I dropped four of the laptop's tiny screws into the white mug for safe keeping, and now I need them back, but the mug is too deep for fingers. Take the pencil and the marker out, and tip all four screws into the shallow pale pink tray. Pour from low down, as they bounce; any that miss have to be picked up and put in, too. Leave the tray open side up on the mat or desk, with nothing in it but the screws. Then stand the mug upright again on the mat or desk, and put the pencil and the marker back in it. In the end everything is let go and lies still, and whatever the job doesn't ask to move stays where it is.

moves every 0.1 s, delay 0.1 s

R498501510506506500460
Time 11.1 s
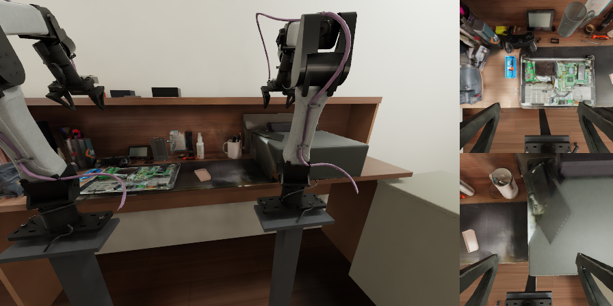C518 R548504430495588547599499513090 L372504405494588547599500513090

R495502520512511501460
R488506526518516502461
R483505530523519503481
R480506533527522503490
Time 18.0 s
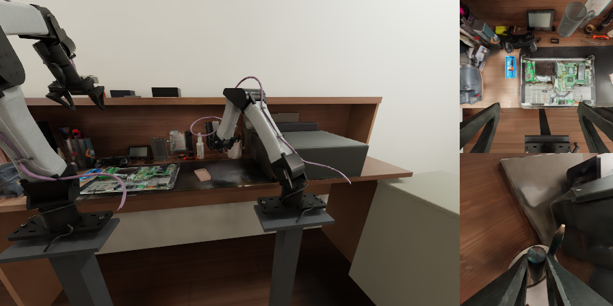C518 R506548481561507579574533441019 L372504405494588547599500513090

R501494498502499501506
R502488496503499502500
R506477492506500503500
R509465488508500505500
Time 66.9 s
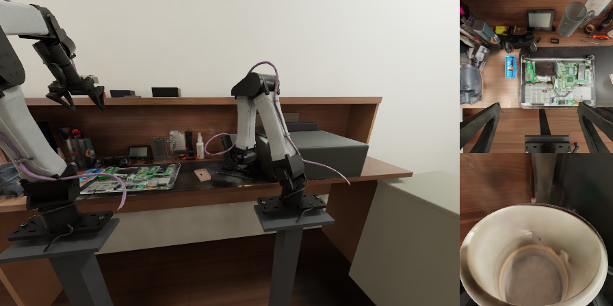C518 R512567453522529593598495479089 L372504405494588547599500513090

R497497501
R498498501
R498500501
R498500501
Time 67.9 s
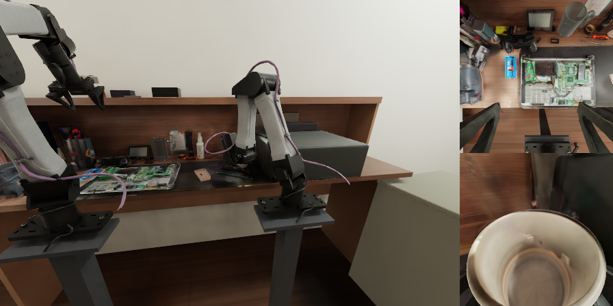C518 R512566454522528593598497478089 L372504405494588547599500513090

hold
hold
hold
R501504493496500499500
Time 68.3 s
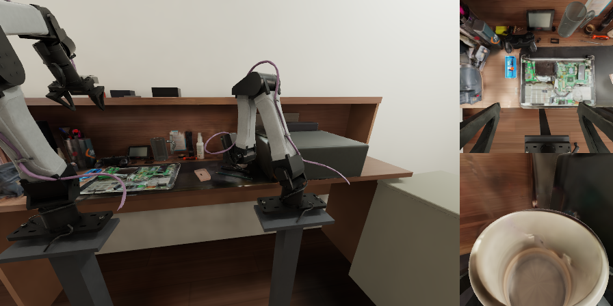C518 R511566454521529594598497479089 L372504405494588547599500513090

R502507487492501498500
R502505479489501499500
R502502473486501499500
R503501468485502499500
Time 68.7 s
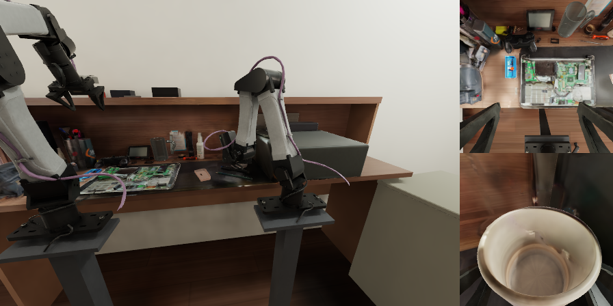C518 R511565451520534592598496480089 L372504405494588547599500513090

R506503466484502498500
R505503465483502497500
R505501465483502497500
R501499468483499496500
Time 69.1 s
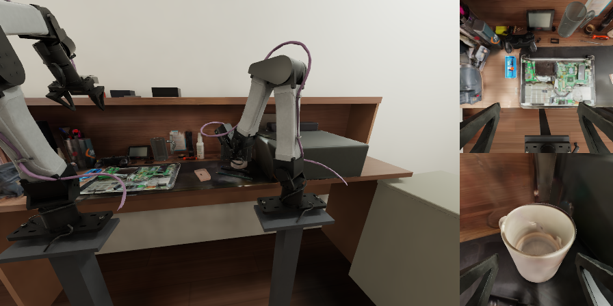C518 R509561443519544588598497481089 L372504405494588547599500513090

R498499471483497496500
R495507474481492492500
R492512477479488490500
R490515478478485488500
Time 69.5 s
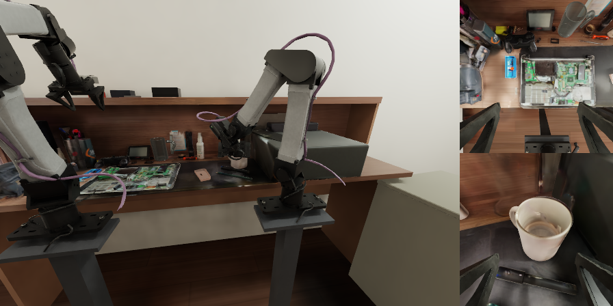C518 R506557437515554583599495485089 L372504405494588547599500513090

R488514479478483488500
R487512480479482488460
R487511480479481487460
R489511481479481487460
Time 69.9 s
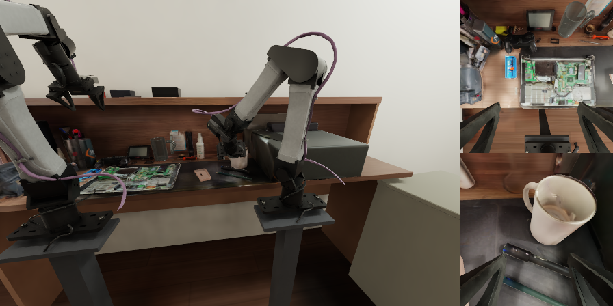C518 R501560432508570571599486503061 L372504405494588547599500513090

R491512482479480486480
R495514483478480485489
R498515485478480484500
R501515487478481483500
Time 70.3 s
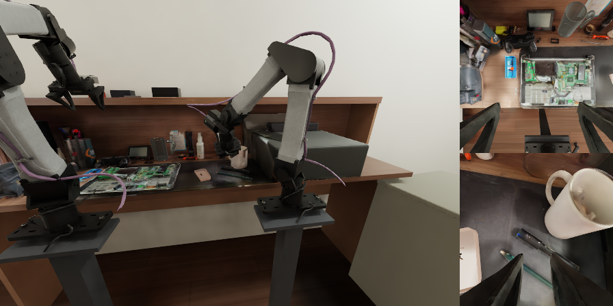C518 R496560429502581559595480524031 L372504405494588547599500513090

R503513488478481483500
R505513488478481483500
R506512488478481483500
R506512488478481483500
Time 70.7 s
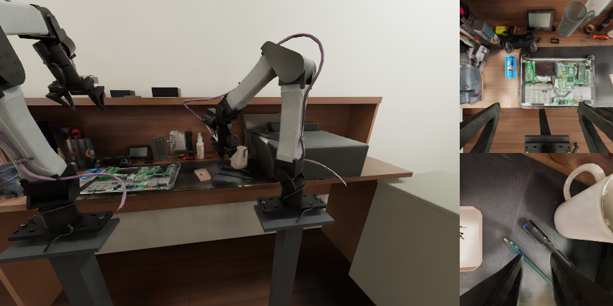C518 R494561428503589545587475543031 L372504405494588547599500513090

R506512487478481484500
R505512486477481484500
R506512486477481484500
R505512486476481485500
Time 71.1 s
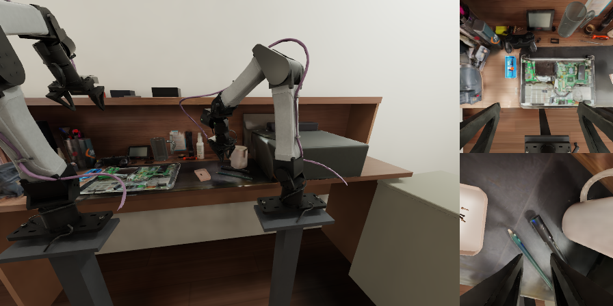C518 R492561429507595530575475561031 L372504405494588547599500513090

R505512484476481485500
R505512483475481485500
R505512482475481485500
R505511482474482485500
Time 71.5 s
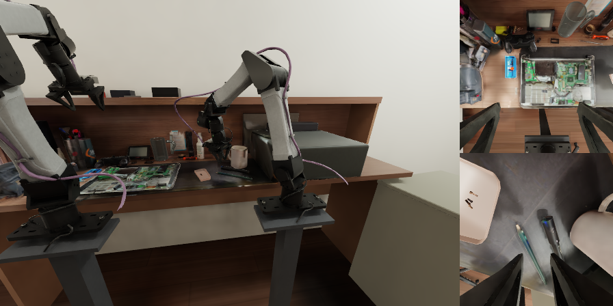C518 R489563428513598514561481577031 L372504405494588547599500513090

R506511481474482485500
R507510482476484485500
R508509482477485486500
R509507482480488488500
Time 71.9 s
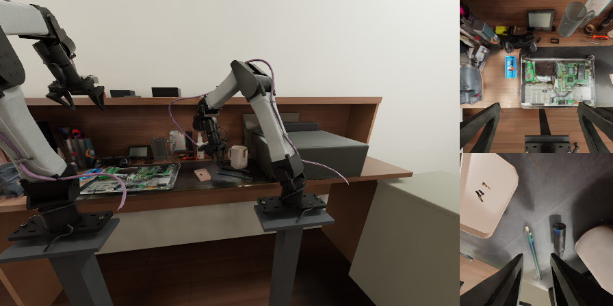C518 R487565429519598502548489587031 L372504405494588547599500513090

R509506485484491490500
R508506486487493491500
R508506488489495492500
R509506488490497493500
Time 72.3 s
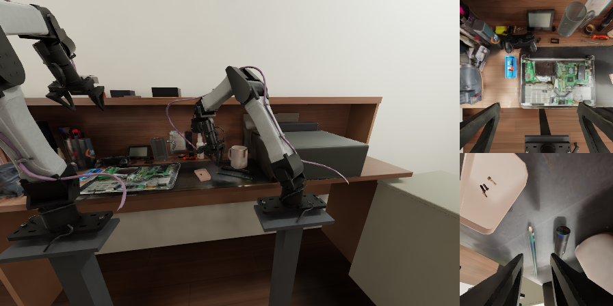C518 R485566429525597494539495592031 L372504405494588547599500513090

R510506487491498493500
R511505486492498494500
R510505487492498494500
R510506487492498494500
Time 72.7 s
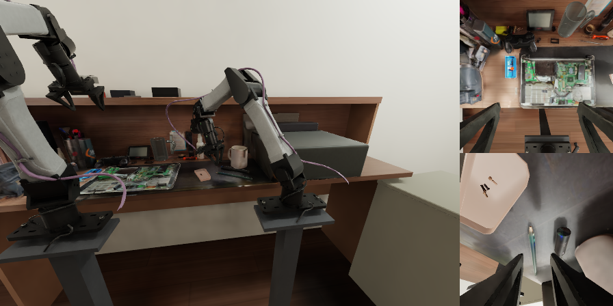C518 R486566429526596493538497592031 L372504405494588547599500513090

R509506489493499495500
R506504492495499496500
R504500495
R502499498
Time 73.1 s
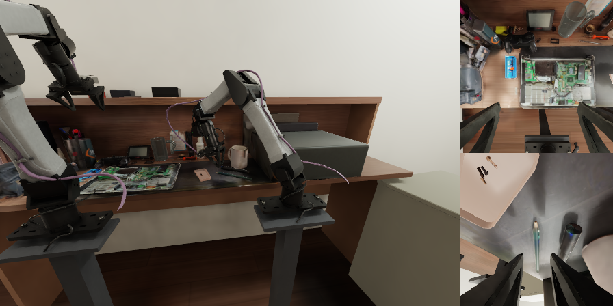C518 R488568426530594487537500593031 L372504405494588547599500513090

hold
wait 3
R499505501502500501500
R499510502
R501517501502500502500
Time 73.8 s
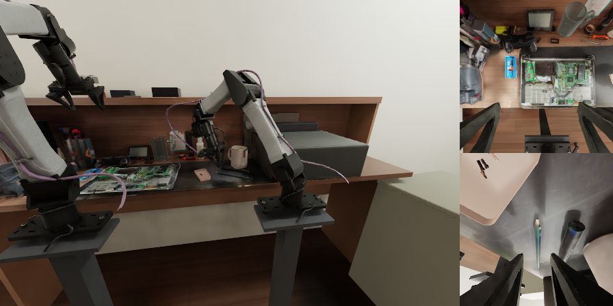C518 R488568425531594487537501593031 L372504405494588547599500513090

R503520500
R503520500
R502516502503500502500
R500512504503500502500
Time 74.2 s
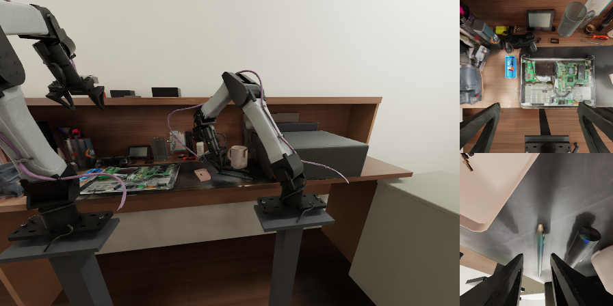C518 R490573424532594486537502593031 L372504405494588547599500513090

R501511503502500502500
R502510503
R503509502
R503508501
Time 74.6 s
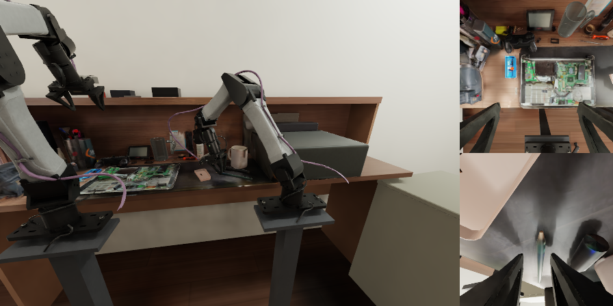C518 R490576424531594487536501593031 L372504405494588547599500513090

R503507500501500500500
R503506501
R502504502
R502504502501500500495
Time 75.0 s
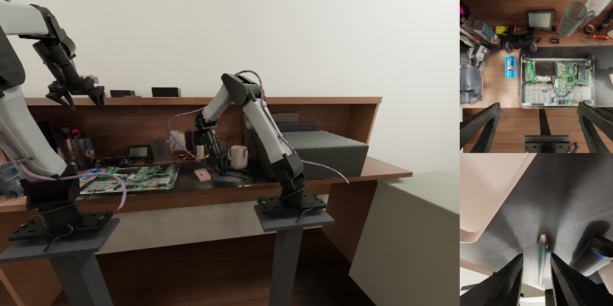C518 R490577423531594487536502593031 L372504405494588547599500513090

R502504501501500500495
R502504501501500500492
R502503501501501500492
R501502502501501501492
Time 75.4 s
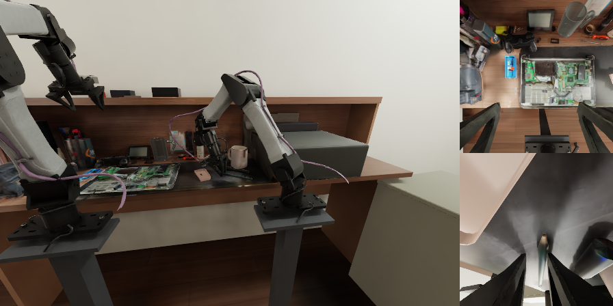C518 R491577423531594487536502593022 L372504405494588547599500513090

R500501502501501501492
R500501501500501501492
R500500500500500501493
R500500499500500501495
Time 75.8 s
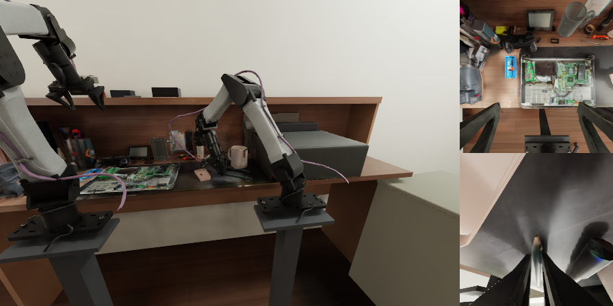C518 R491578424531594488536500593011 L372504405494588547599500513090

R499500498499500501495
R499500498499500500495
R499500498499500500495
R499500498499500500506
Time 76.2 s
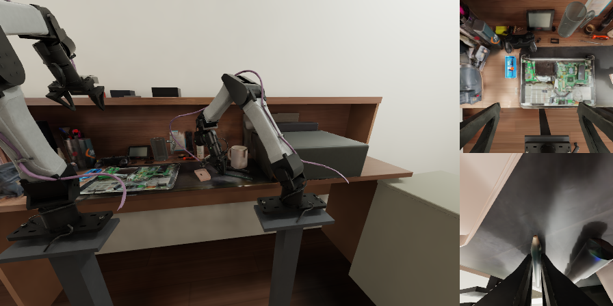C518 R491578424531594488536500593009 L372504405494588547599500513090

R499500498
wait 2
R501493497
R502485496498500499500
R501471499500500502500
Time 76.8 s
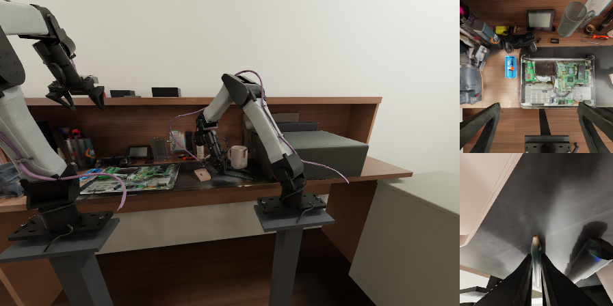C518 R491578424531594488536500593009 L372504405494588547599500513090

R500457503503500504500
R497445512511499510500
R495436518517498516500
R498435519520499519500
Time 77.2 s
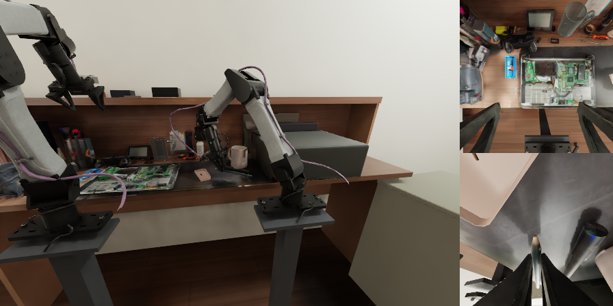C518 R490570423526596488536502593009 L372504405494588547599500513090

R500440518521499519500
R500445519520499519500
R499447521520498519500
R499445524521498520500
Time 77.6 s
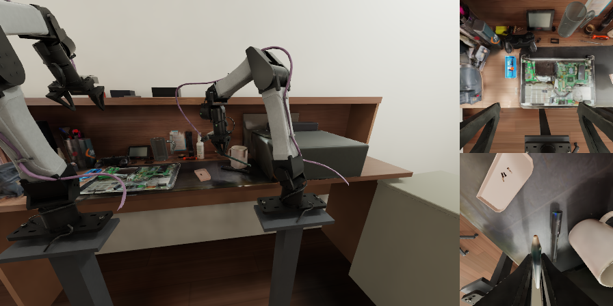C518 R491552426506600505536493593009 L372504405494588547599500513090

R500442526522499520500
R500439528523499521500
R500438530523499521500
R500439532523499522500
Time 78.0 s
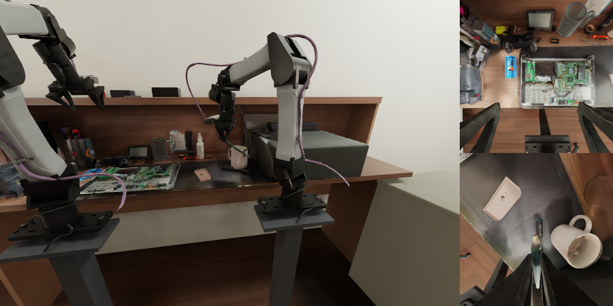C518 R492537431487597522538485591009 L372504405494588547599500513090

R499441534523499522500
R498446535524499523500
R496451536525498524500
R495459537524498525500
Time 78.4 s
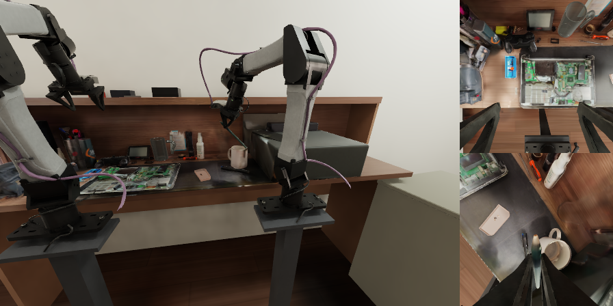C518 R494525439469588537543478588009 L372504405494588547599500513090

R494463537524499524500
R492467532522499520500
R493469528520499518500
R494469526519499516500
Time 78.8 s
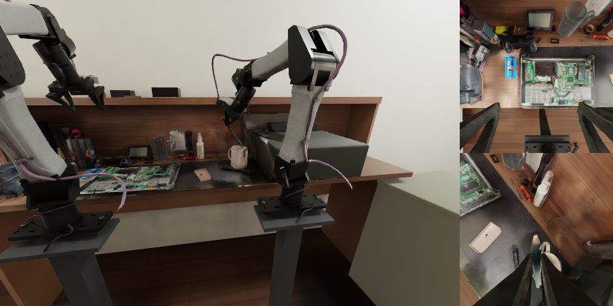C518 R495523446454576546547477585009 L372504405494588547599500513090

R497470524518500515500
R498471522517501513500
R498472518515501510500
R500474516513502508500
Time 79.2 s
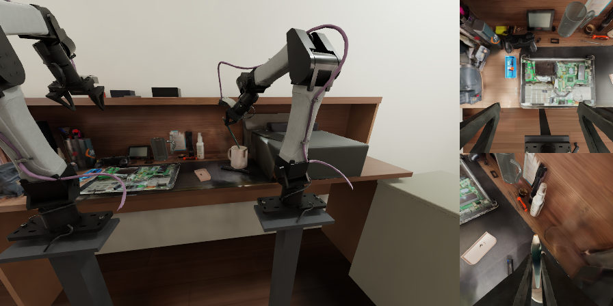C518 R495524450447568550549477584009 L372504405494588547599500513090

R502476514512503507500
R503478512511503506500
R502477510510503505500
R501474510510503505500
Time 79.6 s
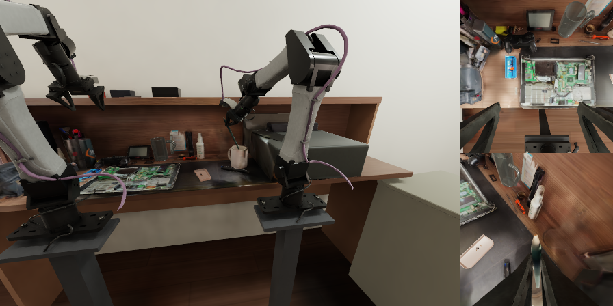C518 R495525451445565552550476583009 L372504405494588547599500513090

R500473510510503505500
R501474510510503504500
R501474509509503504500
R501477508508503503500
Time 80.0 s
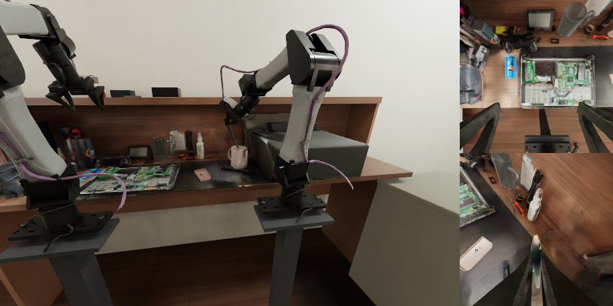C518 R495523452444563553551475583009 L372504405494588547599500513090

R501484507506502502500
R501491506504502501500
R501495505
R501497503
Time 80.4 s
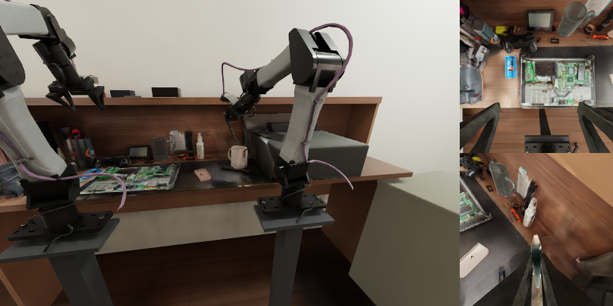C518 R495519453443559557552472581009 L372504405494588547599500513090

R501498501
hold
hold
hold
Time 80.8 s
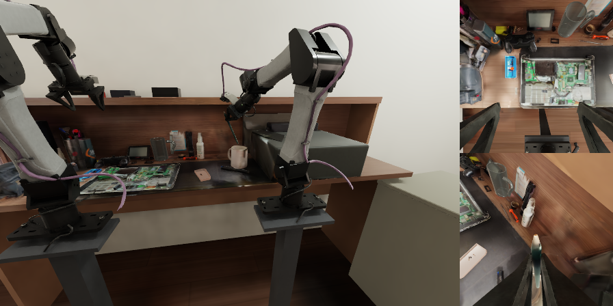C518 R496519453444558559553471580009 L372504405494588547599500513090

hold
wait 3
R501504501500499500500
R502507503502499501500
R505518504
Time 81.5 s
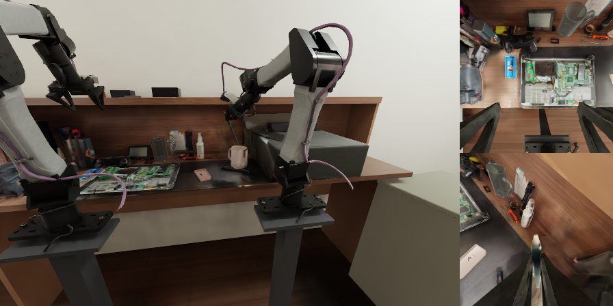C518 R496518454444558559554471579009 L372504405494588547599500513090

R506530504502498501500
R506543501501497500500
R505545501502497500500
R501537502502496500500
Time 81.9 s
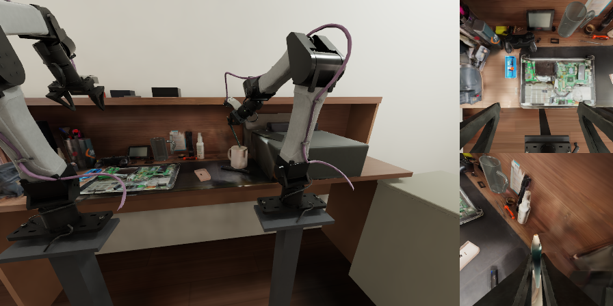C518 R499526455445557561555470578009 L372504405494588547599500513090

R500534502501497501500
R500530502501497501500
R500530499
R500529498499497500500
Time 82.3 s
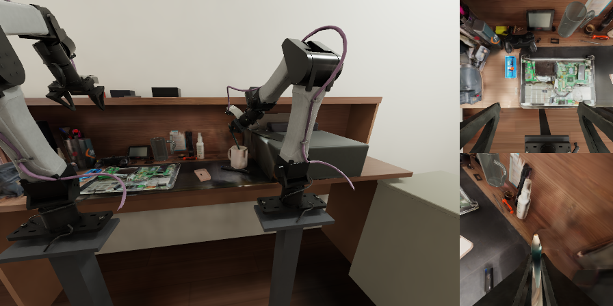C518 R501534456444556562555469578009 L372504405494588547599500513090

R499525498499497500500
R499521498499497499500
R499520496498497499500
R500521495497497499500
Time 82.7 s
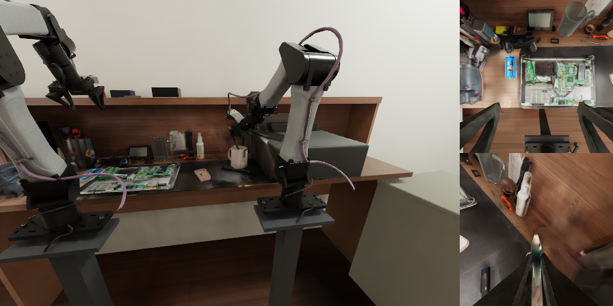C518 R501537456444555562555469577009 L372504405494588547599500513090

R500524493496498499500
R500526493495498499500
R500527492494498499500
R500523493495498499500
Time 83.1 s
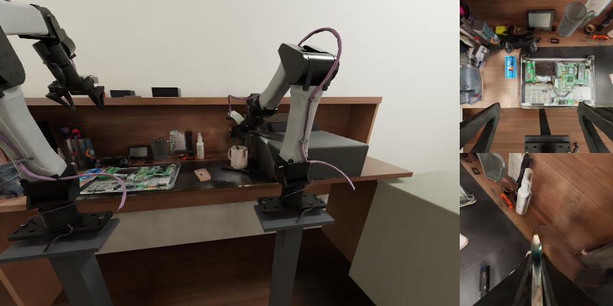C518 R502540456444555562555469578009 L372504405494588547599500513090

R500520494496498499500
R499517494496498499500
R499517494497498499500
R499517494496498499515
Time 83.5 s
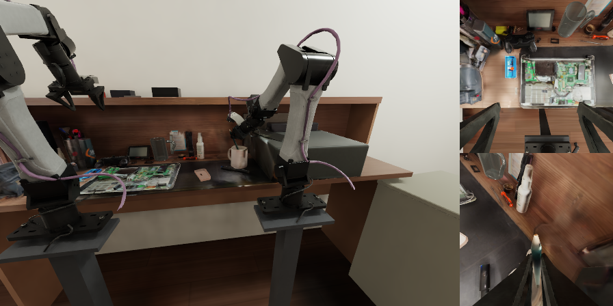C518 R502541456444556561555469578009 L372504405494588547599500513090

R499517494496498499515
R499515495497498500510
R499509496
R499503498
